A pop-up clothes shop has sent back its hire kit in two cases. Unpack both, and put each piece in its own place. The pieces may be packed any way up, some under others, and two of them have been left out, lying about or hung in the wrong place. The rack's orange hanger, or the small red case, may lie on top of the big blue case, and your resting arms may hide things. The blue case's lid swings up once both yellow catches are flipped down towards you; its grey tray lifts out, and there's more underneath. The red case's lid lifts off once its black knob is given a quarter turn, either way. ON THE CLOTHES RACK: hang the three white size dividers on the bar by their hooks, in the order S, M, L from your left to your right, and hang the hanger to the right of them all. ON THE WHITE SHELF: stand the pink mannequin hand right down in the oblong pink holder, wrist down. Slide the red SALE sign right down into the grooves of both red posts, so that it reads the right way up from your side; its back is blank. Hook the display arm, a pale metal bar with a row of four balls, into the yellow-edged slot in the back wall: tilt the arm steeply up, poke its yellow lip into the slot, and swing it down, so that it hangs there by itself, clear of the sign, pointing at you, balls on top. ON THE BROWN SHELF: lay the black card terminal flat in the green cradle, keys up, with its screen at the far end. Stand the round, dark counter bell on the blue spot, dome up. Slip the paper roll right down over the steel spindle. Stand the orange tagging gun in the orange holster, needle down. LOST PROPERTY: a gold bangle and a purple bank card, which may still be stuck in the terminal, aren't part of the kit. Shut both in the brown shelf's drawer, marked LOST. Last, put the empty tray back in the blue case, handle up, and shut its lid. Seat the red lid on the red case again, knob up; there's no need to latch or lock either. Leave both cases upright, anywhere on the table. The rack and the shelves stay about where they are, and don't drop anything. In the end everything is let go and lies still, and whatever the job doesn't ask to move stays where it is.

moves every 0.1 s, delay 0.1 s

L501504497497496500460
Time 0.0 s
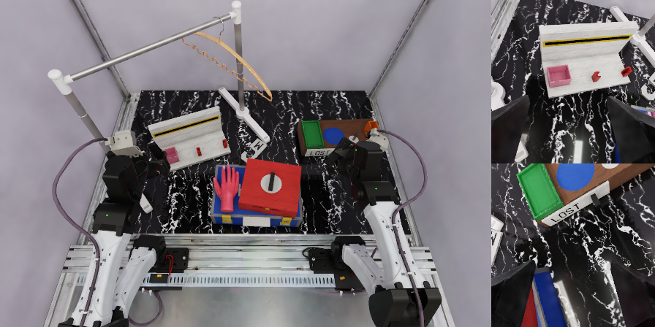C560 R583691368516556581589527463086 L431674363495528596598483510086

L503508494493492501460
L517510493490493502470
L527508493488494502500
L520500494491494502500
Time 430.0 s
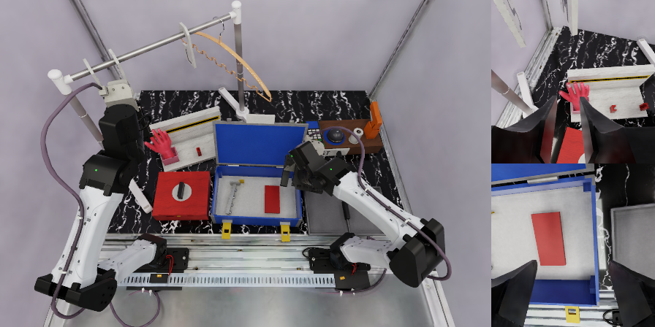C560 R543708353494587548598514487081 L427645375472525593596503528024

R478514491494498494500
R479515491494499494500
R479514492495500494500
R475516491494499494500
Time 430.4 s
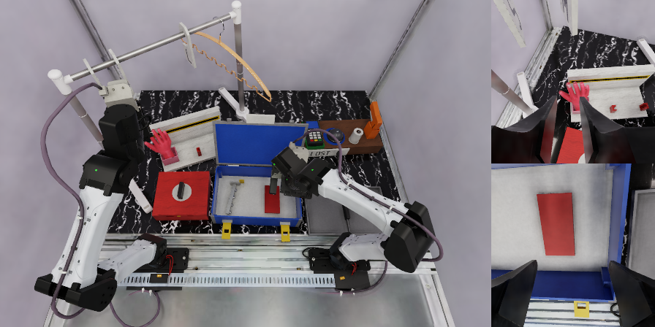C560 R535713348496591540599508492081 L427645375472525593596503528024

R479514492495498495500
R486514497497500496500
R490512500498501497500
R489513501
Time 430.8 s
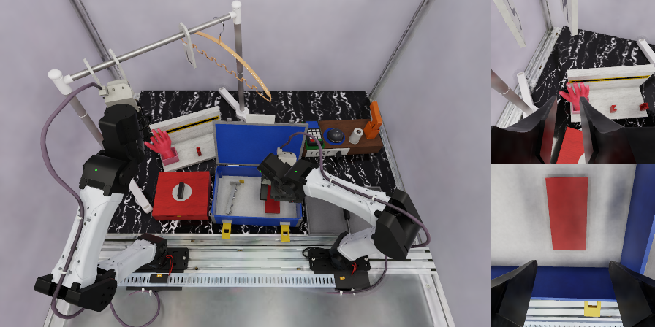C560 R529718345498594535600504495081 L427645375472525593596503528024

R489513502499500498500
R489511504
R492508504
R495509503500500499500
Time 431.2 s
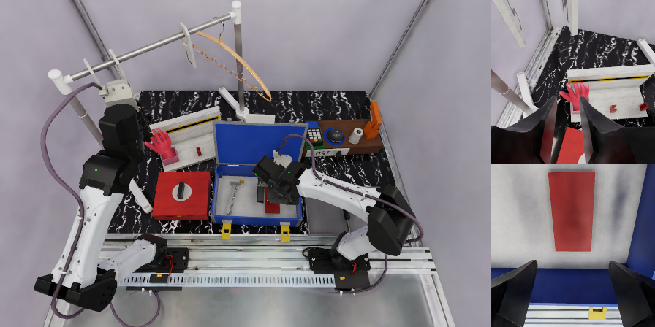C560 R527721344499594534600503495081 L427645375472525593596503528024

R498510502500500498500
R500513501499499497500
R502515499499499496500
R503515499498499496500
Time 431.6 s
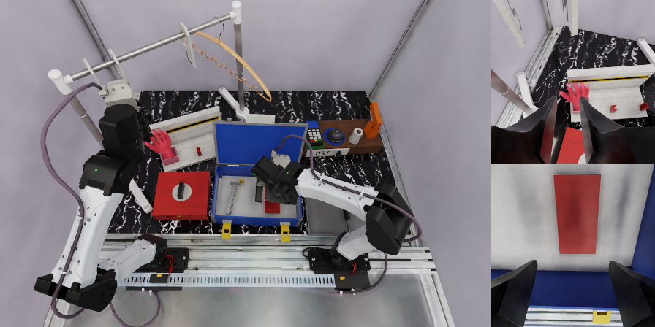C560 R526721345498594534600504495081 L427645375472525593596503528024

R504513498498499496500
R504511499499500496500
R504510499499499496500
R504510499499500496500
R504510499499500496500
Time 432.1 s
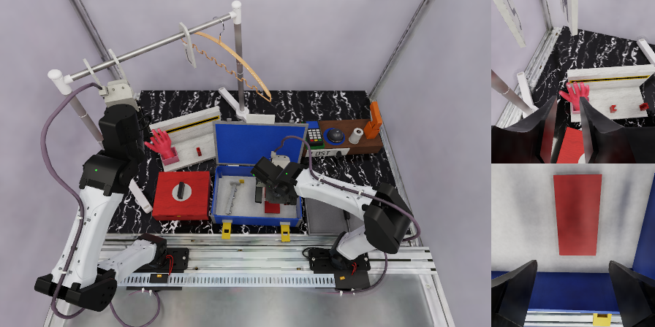C560 R526723345498594534600503495081 L427645375472525593596503528024

R504509499499500496500
R503506500
R502502501
R501500502
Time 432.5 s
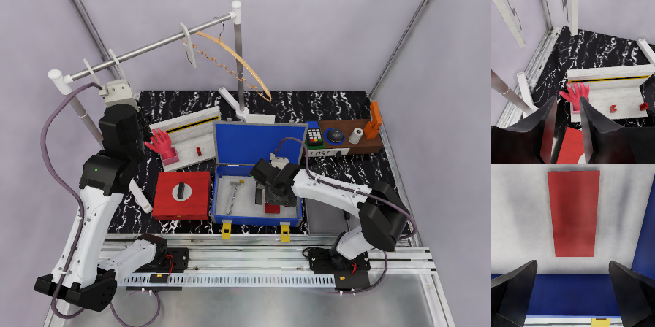C560 R527725344501595532600500495081 L427645375472525593596503528024

hold
hold
hold
hold
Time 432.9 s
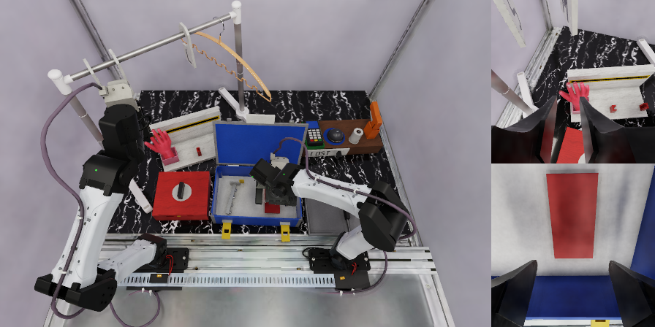C560 R527725345502594533600500495081 L427645375472525593596503528024

hold
R498504503500499501500
R496509506501498502500
R497513506
R499515505
R499512504
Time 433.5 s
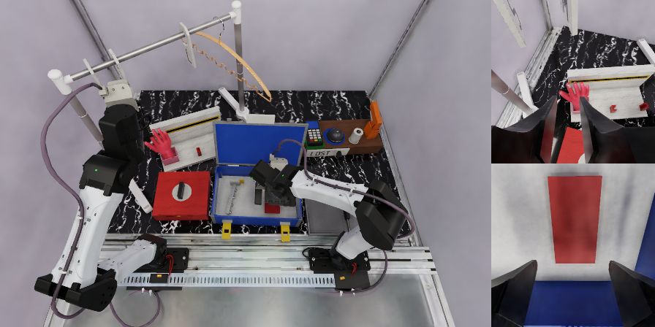C560 R526728345501594534600500496081 L427645375472525593596503528024

R499511505
R499510505
R500510505
R500510504
